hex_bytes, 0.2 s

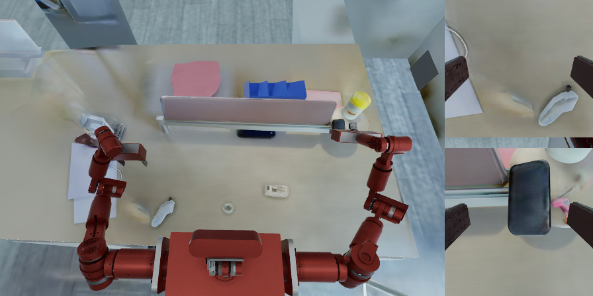R 533 993 525, 4 81 59, 100 0 -7, 89. L -398 1029 390, 1 100 2, 100 -1 -2, 94. Camera 1213, -1 91 41, 100 1 0

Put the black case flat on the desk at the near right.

85283788D9057FD6990B3800800800800800800006
